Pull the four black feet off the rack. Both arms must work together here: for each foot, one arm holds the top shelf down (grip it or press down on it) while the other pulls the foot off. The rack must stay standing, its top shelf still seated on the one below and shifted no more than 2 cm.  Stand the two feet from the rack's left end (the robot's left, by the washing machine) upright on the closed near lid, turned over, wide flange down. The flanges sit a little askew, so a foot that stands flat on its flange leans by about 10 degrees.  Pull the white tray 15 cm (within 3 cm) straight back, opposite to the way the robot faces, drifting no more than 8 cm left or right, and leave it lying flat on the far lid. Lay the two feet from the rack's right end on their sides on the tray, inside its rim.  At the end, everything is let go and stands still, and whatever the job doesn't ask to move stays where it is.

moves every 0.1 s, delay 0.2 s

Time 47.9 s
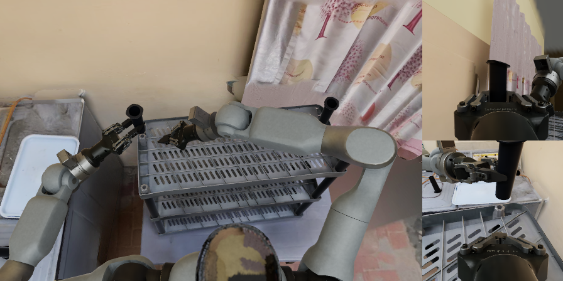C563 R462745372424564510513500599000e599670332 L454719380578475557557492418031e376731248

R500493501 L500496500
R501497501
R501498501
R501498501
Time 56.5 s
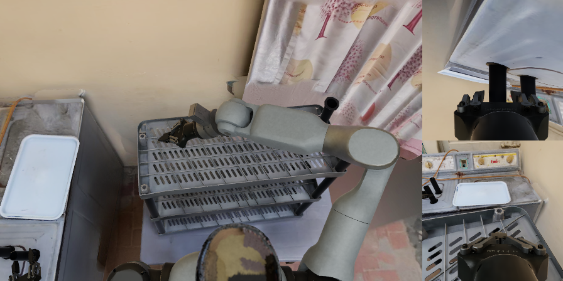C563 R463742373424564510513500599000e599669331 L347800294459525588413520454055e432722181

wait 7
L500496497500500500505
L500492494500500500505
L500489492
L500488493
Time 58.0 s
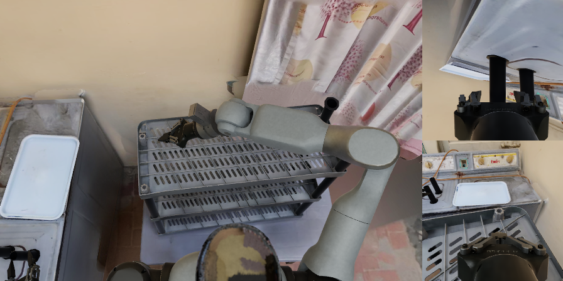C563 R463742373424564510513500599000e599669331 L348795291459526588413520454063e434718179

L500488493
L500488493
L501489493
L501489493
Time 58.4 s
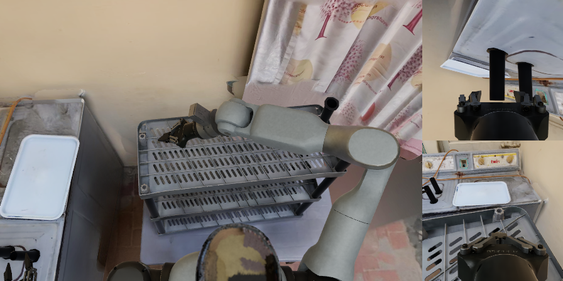C563 R463742373424564510513500599000e599669331 L348791288459526588413520454063e436714178

L500493495
L500496498e505502499
Le504504499
hold
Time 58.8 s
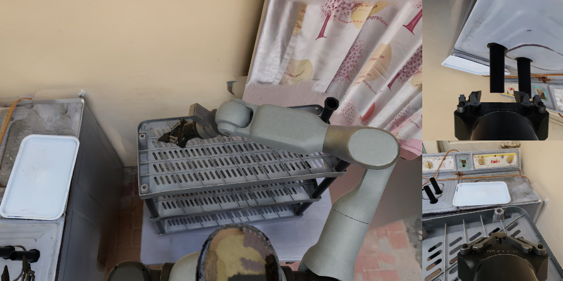C563 R463742373424564510513500599000e599669331 L349788286459526588413520454063e438712178

hold
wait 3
R505499502e502497497
R520498508502500498500e507488489
R542496517504501496500e514477478
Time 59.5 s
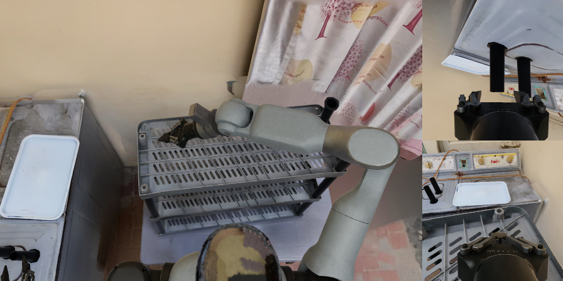C563 R463742373424564510513500599000e600668330 L349787286459526588413520454063e439712178

R563491522504502494500e520469466
R579485523504503494500e524465456
R589478521505504495500e526465447
R596474513504505495500e527468441
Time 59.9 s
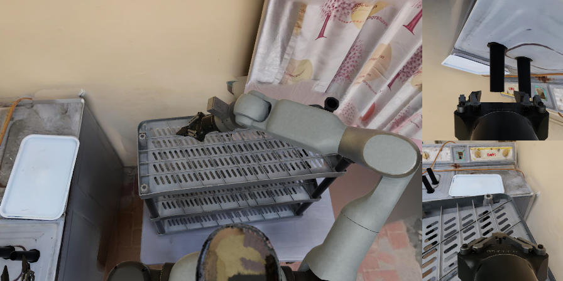C563 R481739379428568513513495599000e606659320 L349787286459526588413520454063e439712178

R596471503502505496500e527474438
R590471494502504499500e525482439
R579474487501503501500e522488444
R565479483e518494452
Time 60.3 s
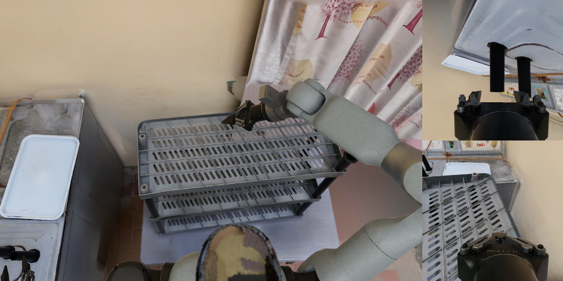C563 R518728383432571519517490598000e617648298 L349787286459526588413520454063e439712178

R547485484500502501500e513498464
R527491489e508500477
R511498495e503500491
R502500498
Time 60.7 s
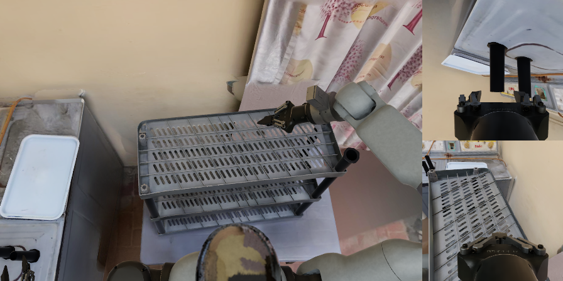C563 R542720377431570521520491598000e624645281 L349787286459526588413520454063e439712178

hold
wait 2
R506499501501501501500e504503498
R522494507502504503500e515510491
R544489514504507506500e528522482
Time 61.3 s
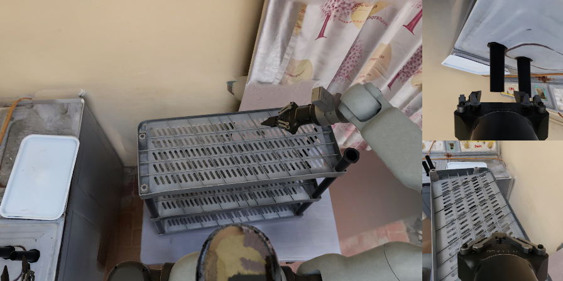C563 R544720376431569521520490597000e626646278 L349787286459526588413520454063e439712178

R564487518506511509500e538534474
R577491517506513511500e544546469
R582501512505514513500e544558467
R582513509504514514500e541567468
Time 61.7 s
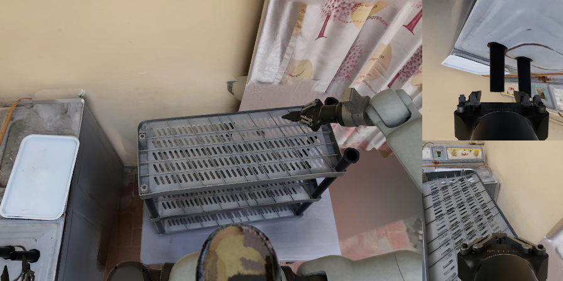C563 R563716382428562533532487594000e637656271 L349787286459526588413520454063e439712178

R574526504503513515500e535573472
R560535502501511515500e527574478
R544541500500508514500e519571485
R530540500500506512500e511562490
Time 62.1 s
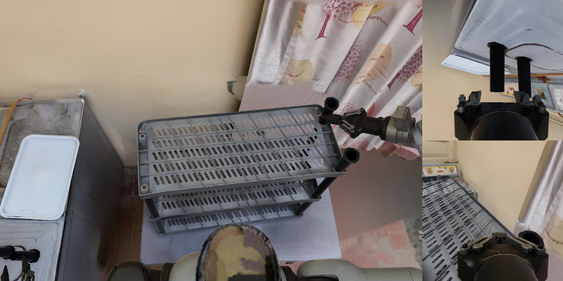C563 R594723385426546549550490586000e652682260 L349787286459526588413520454063e439712178

R518533500499504510500e506548494
R508519501499502506500e502529498
R504507501e501511499
hold
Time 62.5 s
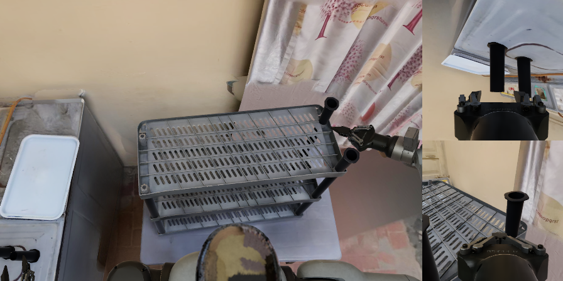C563 R605738385423535554557500582000e657705256 L349787286459526588413520454063e439712178

hold
hold
hold
hold
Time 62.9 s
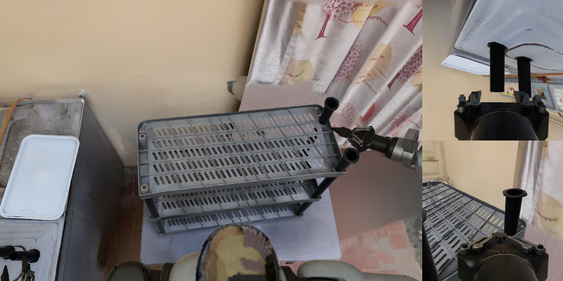C563 R605739385423534554557500582000e657707256 L349787286459526588413520454063e439713178

hold
L497497505502499499500e497502501
L491489518505498498500e491506503
L483477537508496497500e482510506
L479464554512495495500e473514510
L481455567516495492500e467518514
L486450576517495489500e462521518
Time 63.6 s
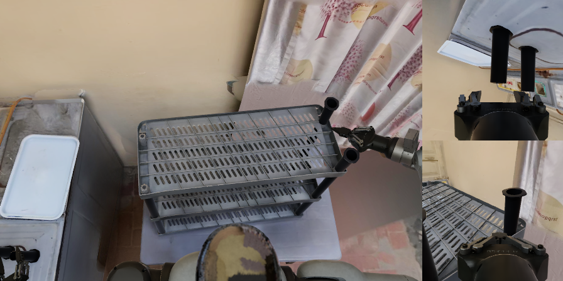C563 R605739385423534554557500582000e657707256 L343781295455519587417527451063e434716179

L495447583517496486500e459522523
L509446588516499483500e457521528
L526447589514503480500e456520532
L543449587511507479500e458518535
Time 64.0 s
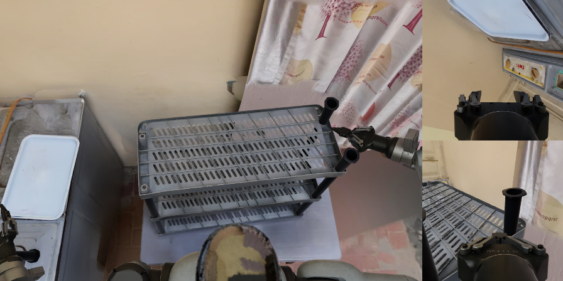C563 R605739385423534554557500582000e657707256 L336761325450507586429553454063e419724187

L558452582508510479500e460516538
L572455573505513480500e463513539
L582459561502515483500e468509539
L584464547499516487500e472506536
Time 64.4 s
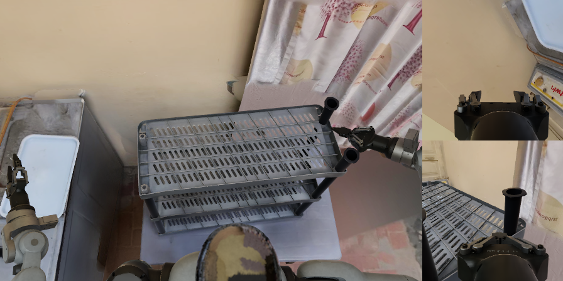C563 R605739385423534554557500582000e657707256 L353742360461509591447579469063e402731201

L581470534498516490500e477503533
L570476522497514493500e482501528
L554484513497511495500e487500521
L532490506499506498500e492500513
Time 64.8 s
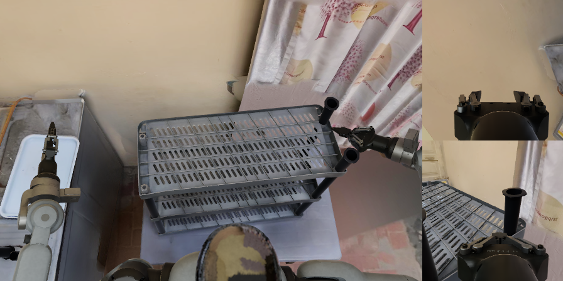C563 R605739385423534554557500582000e657707256 L385729378483516597457588478063e391733214

L513497502e497500505
L503500501
hold
hold
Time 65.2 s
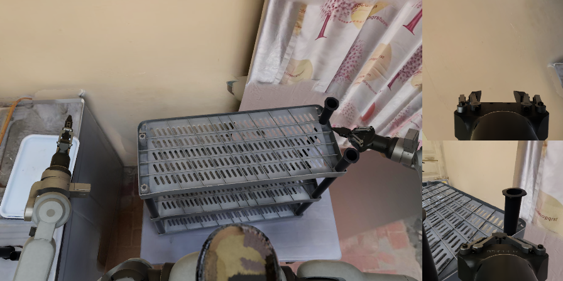C563 R605739385423534554557500582000e657707256 L396726381491518598458589480063e388733219

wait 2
L502501501499501499500e499499502
L506501504499502498500e497498505
L510500508499503497500e493495509
L516501513499505495500e491493514
L522500516499506493500e488490518
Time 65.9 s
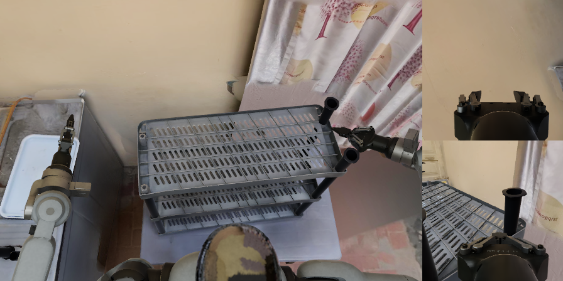C563 R605739385423534554557500582000e657707256 L398726382494519598460589480063e387732221

L528501519498508492500e487488523
L533501521497509491500e485486528
L538501522496510489500e485484532
L543500524496511488500e485482536
